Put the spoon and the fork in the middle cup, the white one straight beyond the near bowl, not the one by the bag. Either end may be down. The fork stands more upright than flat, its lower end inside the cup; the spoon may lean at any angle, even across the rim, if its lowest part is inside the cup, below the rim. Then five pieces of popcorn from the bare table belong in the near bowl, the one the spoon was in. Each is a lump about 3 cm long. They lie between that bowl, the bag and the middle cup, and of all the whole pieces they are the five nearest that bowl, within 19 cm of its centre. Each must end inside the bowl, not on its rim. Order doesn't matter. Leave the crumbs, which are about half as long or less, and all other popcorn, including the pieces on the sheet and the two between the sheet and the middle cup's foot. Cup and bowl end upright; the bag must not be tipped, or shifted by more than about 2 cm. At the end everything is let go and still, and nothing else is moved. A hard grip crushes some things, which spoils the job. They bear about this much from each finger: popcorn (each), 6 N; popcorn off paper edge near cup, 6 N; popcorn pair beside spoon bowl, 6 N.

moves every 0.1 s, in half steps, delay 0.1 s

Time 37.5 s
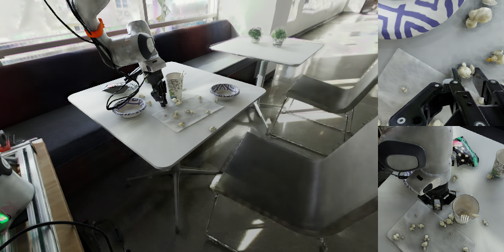C536 R470615452523597495520500598025e419476374

hold
hold
hold
hold
hold
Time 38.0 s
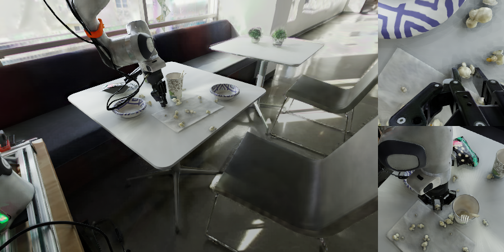C536 R470615452524597495519500598025e418476374

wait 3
R493482498
R489462497
R475422493501500504500
R461386489
R435380478501500512500
R415388467499498519500
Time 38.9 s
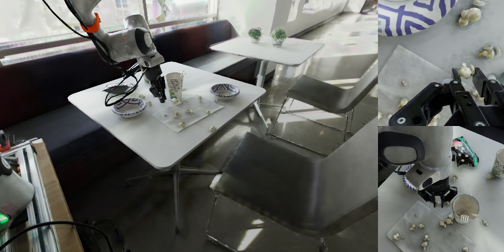C536 R468608454524597497520498598025e416472372

R420422461497498520500
R434454459497496518500
R445476462497496518500
R449490467499496517500
R428490467500496521500
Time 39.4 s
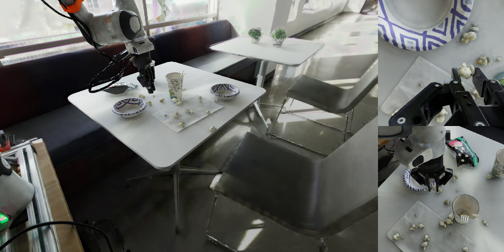C536 R457597451517599498521499598025e410463364

R408488465501496523500
R403484468502496520500
R409482469503496516500
R432480474503496512500
R451482477503496510500
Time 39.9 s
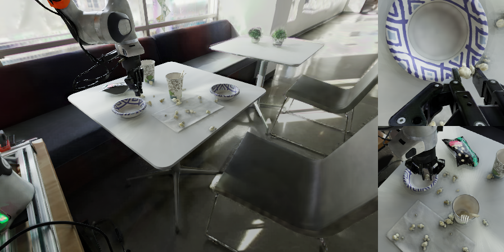C536 R443598447507600498521501598025e408460361

R449494477503496510500
R439504476503496510500
R437528479503496510500
R442546480502496508500
R456556486502498508500
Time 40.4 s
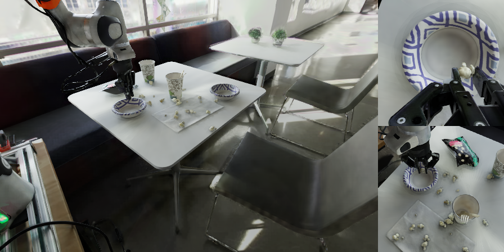C536 R434601443503600499520501598025e405459360

R469564495502500506500
R482560501
R488556503
R495538506
R498520507
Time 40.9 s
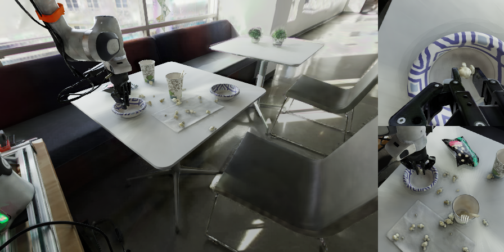C536 R428611441500600499519500598025e408462364

R501506510
R503498512
R503496512
R505496509
R504498505
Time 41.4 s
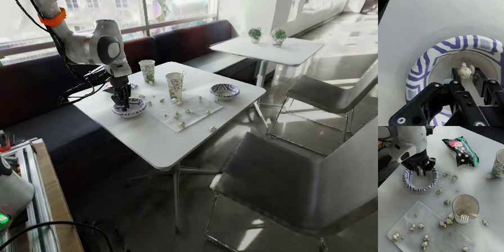C536 R428613441500600500519500598025e409463365

hold
hold
hold
hold
hold
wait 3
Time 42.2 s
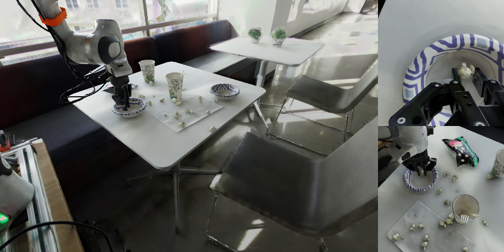C536 R428613442500600500519500598025e409463365

hold
R500498500500500500511
R500500500500500500511
R498500501500500500508
hold
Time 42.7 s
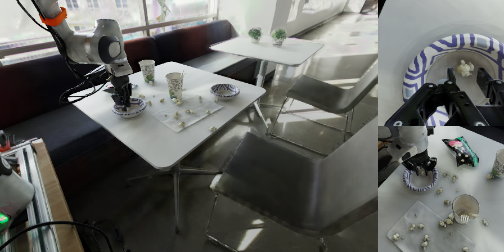C536 R428613442500600500519500598036e409463365

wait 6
R500480500500498500500
R500460500500494500500
R502424506501480502500
R500394513501466502500
R502394527502444501500
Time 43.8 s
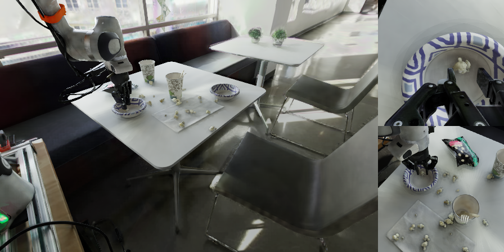C536 R429609443501600499515501599036e408462364

R503408539502428501500
R504440549501414504500
R503468558499406504500
R505488565500402506500
R508502571500400506500
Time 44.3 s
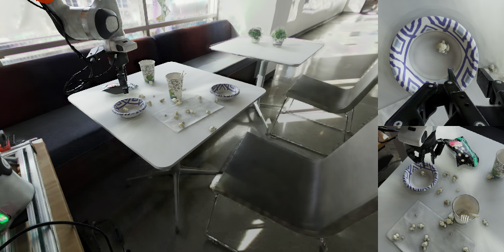C536 R429595451502600499470501595036e405459361

R510518576500398506500
R511526578500398506500
R509552572500406506500
R507574565502416506500
R505580544502440508500
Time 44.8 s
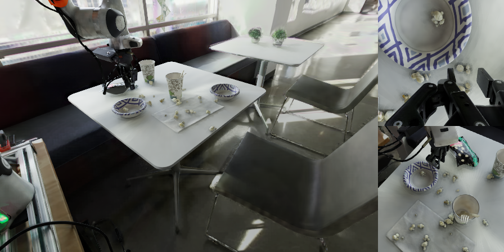C536 R431598462503600499421503562036e412466367

R501576531502462508500
R499548525504478507500
R500522521506486505500
R501504518507490502500
R503496516507492502500
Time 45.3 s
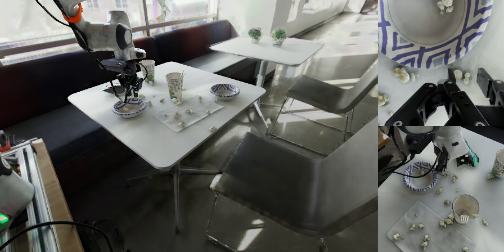C536 R431610465500600497411502546036e418474373

R502494514507494502500
R500496513507494502500
R498498509505494503500
R499498504
hold
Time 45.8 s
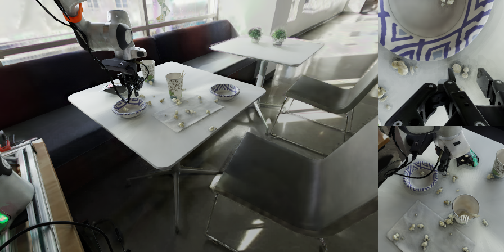C536 R432609467501600499410501543036e418474373

hold
R496502499
R494502500
R494502500
R496500499
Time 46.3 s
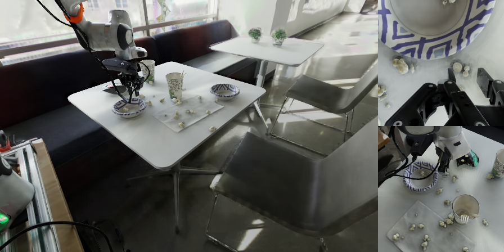C536 R432609467500600500409500542036e419474373

hold
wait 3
R503502497
R505506496
R505508496
R503508497
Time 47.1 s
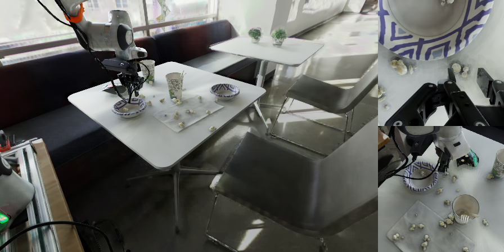C536 R432609467499600500410500543036e419474373

R501508498
R502508499
R502506499
R502506499
R504506499
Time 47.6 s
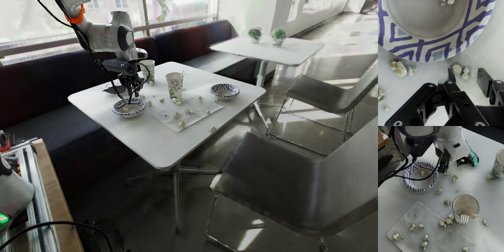C536 R432610467499600500410499543036e419475373

R504506499
R504512499
R504518499
R504520499
R504522499
R506522500
R506518500
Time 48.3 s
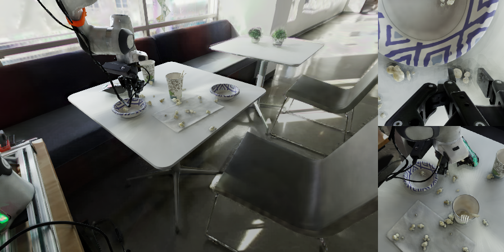C536 R431613466498600500410498543036e420476373

R507516502
R505512503500500494500
R506508505500500494500
R505504503498500494500
R505502503498500494500
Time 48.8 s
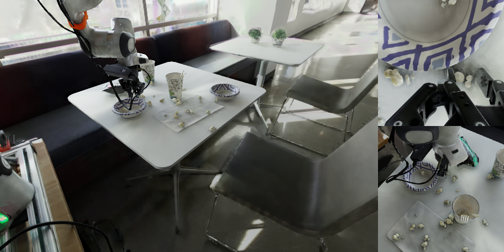C536 R431615466497600500410497543036e421477374

R505502503498500494500
R507502502498500494500
R505500503
R505500503
R503498503
hold
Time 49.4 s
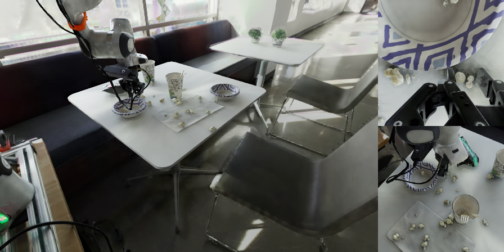C536 R432616466499600500409499542036e420478375

hold
hold
hold
hold
hold
R499500498500500500489
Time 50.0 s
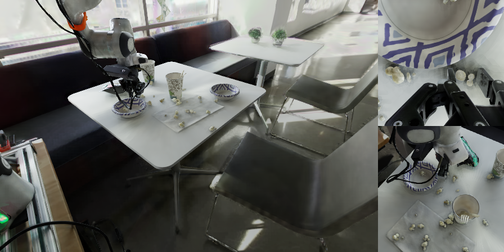C536 R432616467500600500410500543036e420478375

R499500498500500500489
R499500498500500500492
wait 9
R499482498
R499464498500502500500
R500430492500510500500
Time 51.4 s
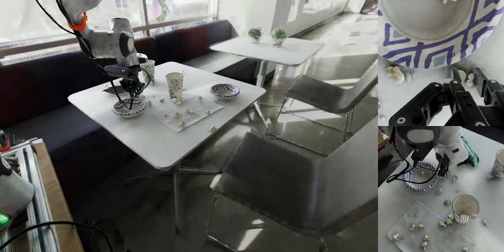C536 R432615467500600500410500543025e419477375

R499396484498518501500
R501394441499544502500
R505406403499566502500
R509442368499582502500
R509474349499588502500
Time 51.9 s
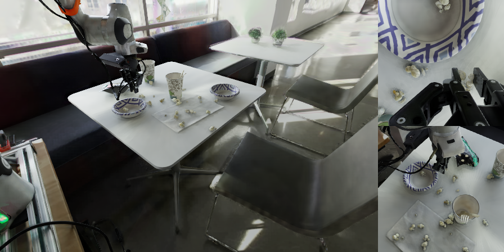C536 R434602462501600500422500562025e415469369

R509512368501578502500
R504540394502564501500
R499554434502544501500
R494560466502528501500
R495554489504516501500
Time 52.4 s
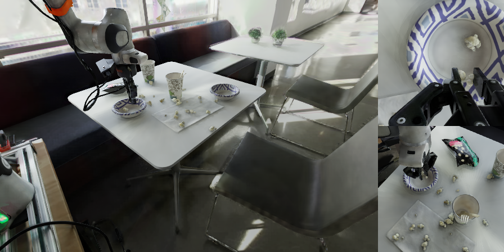C536 R437606442500600498454502589025e412462361

R495552504504508501500
R495536510
R497524509
R501512510
R503504512
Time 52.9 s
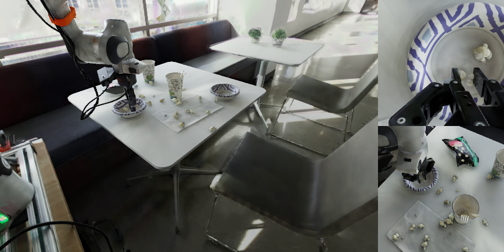C536 R436613440499600499458501591025e413464364

R503502512
R503502512
R503502510
R502502508
R502504506
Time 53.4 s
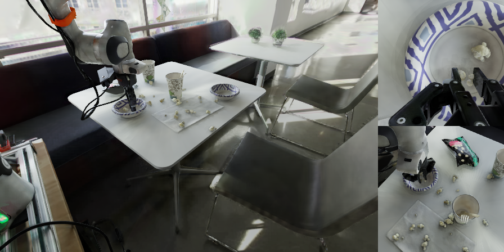C536 R436613441500600500458500591025e413465364

R501504504
hold
hold
hold
hold
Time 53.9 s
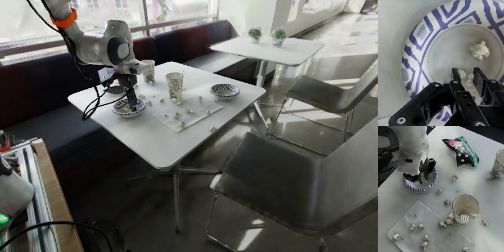C536 R436614441500600500459500591025e414465365

hold
R500498500499500498517
R499498498499500498517
R499498498500500500514
hold
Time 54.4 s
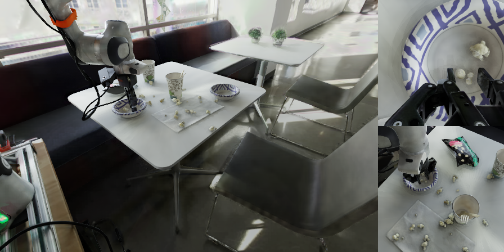C536 R436614442500600500458500591039e414465365

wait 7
R500480500
R500464500
R501434518500494500500
R500412535498490501500
R502422577496480501500
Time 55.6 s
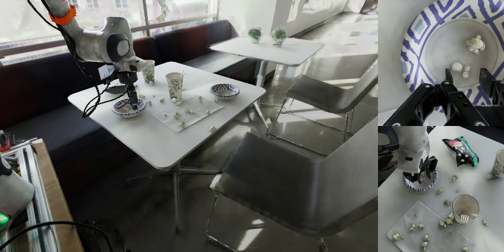C536 R437610443501600501459499591042e413464364

R504440613496476501500
R507472642497472503500
R507498658495470504500
R506536646495472506500
R509564629495474504500
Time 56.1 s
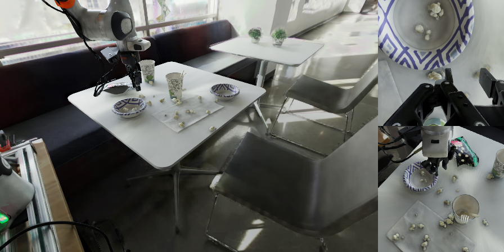C536 R439598463502600502447499585042e412466367

R510576585495482504500
R511576551494486502500
R509556524494490500500
R508532514494492500500
R505514509495494497500
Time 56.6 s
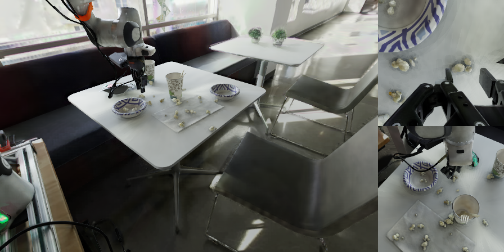C536 R439608475499600502441498580042e417478377

R504504507495494497500
R501504504495496497500
R501506502495496497500
R501508502496496499500
R501508502
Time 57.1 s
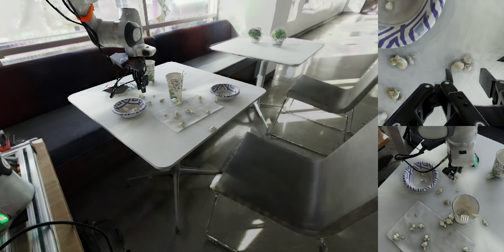C536 R440608476500600501440499580042e418479378

R502506501
R502504501
hold
hold
hold
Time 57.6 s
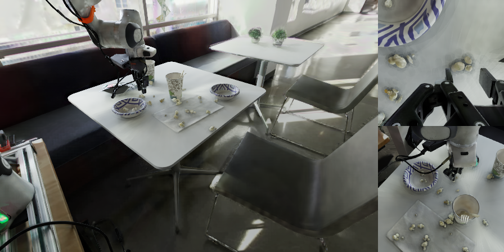C536 R440609477500600500439500579042e418481379

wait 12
R499500496
R497504497
R497506497
R497506497
R497508497
R497508497
R497510497
R499510498
R499510498
R499510498
R499518498
R499524498
R499526498
R501528502
R503528503
R504526505
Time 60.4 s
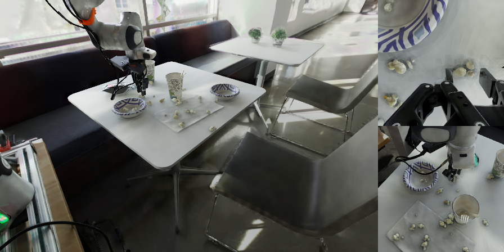C536 R439612476499600498439501579042e418482380

R507524508
R507520508
R507516510
R507512510
R507510510
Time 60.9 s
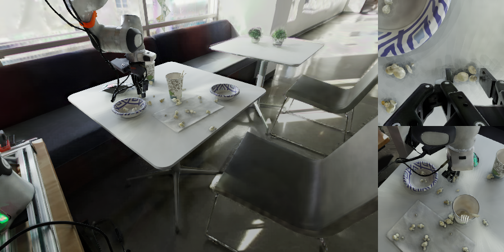C536 R439614475498600498438501579042e419483380

R507510510
R507510510
R507510508
R504508507
R504504505
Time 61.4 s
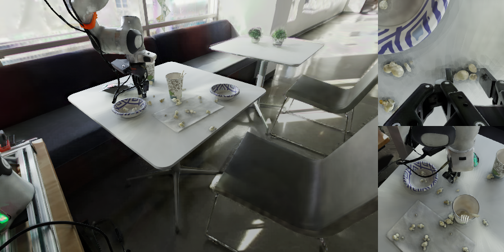C536 R440615476499600499438500579042e419483381

R501500504
R501498504
hold
hold
hold
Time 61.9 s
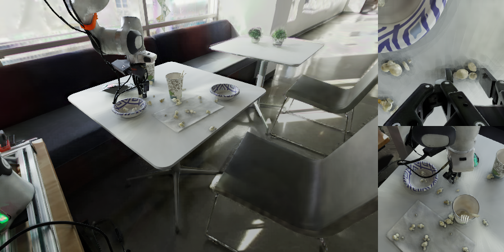C536 R440615477500600500438500579042e419484381

hold
hold
R499500498500498500489
R499500498500498500489
R499500498500498500492
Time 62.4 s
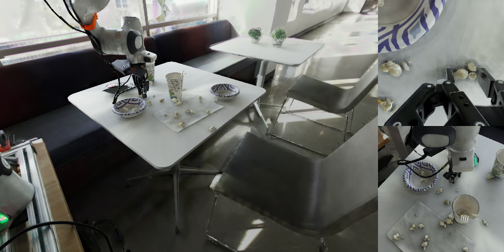C536 R440616477500600500439500579035e418484381

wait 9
R499480498
R499458496
R490430467
R480406439
R462416386
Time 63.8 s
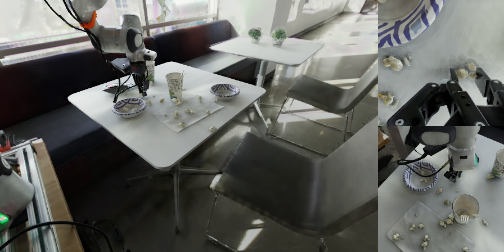C536 R440612477501600501438500578031e418481379

R449434342
R441456309
R437472293
R441492309
R447506330
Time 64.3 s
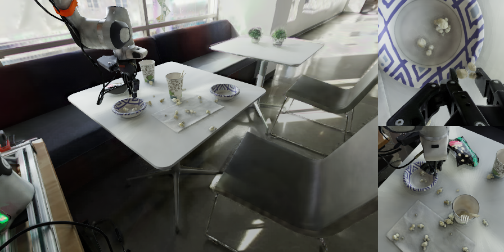C536 R433606454500600499437501578031e412466367

R463518382
R476526426
R489516464
R501504483
R507496494
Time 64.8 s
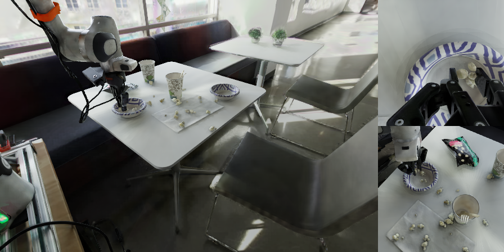C536 R426610436499600499437500578031e408460360

R508494498
R508494498
R508494498
R507494496
R505494494
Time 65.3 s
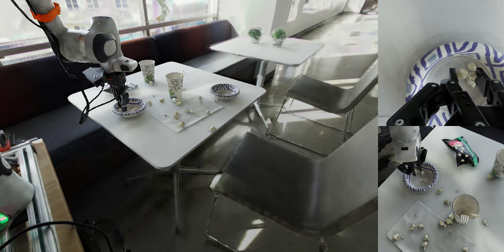C536 R427610436499600500438500578031e408460360

R503494495
R501496496
R499496496
hold
hold
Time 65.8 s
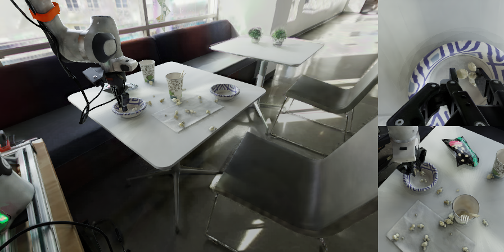C536 R427610435500600500438500578031e408459360

hold
hold
hold
R499502502500502500513
R499502502500502500513
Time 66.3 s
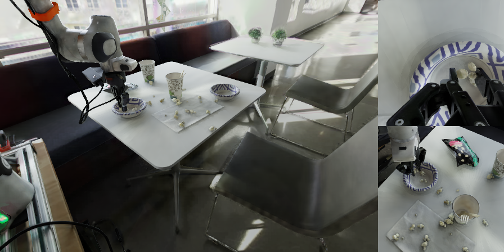C536 R427610435500600500438500578032e408459359

R499502502500500500510
hold
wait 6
R499482502500502500500
R499462502
R515430516500510500500
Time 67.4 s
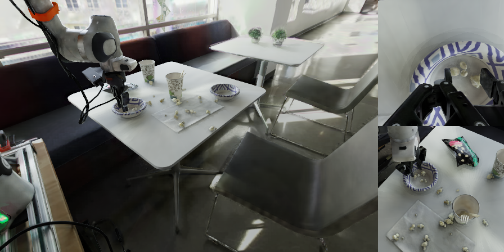C536 R427609435500600500438500578044e407459359

R533400526498518501500
R570410554496530501500
R599430581496540501500
R615470599497546503500
R622508608498548507500
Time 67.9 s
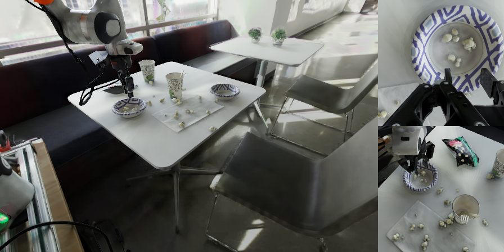C536 R437595444503600501450500587044e406457357

R596560591496538507500
R567598572496528507500
R533604547493518506500
R513592530495510504500
R507558523
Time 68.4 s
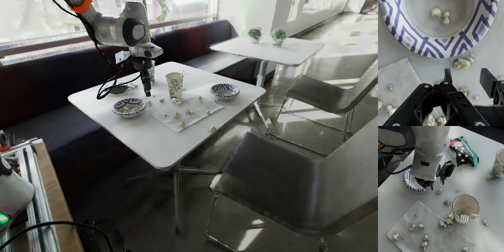C536 R451604455500600501470499595044e416467366

R507528517
R510508512
R509500510
R509500508
R507502504
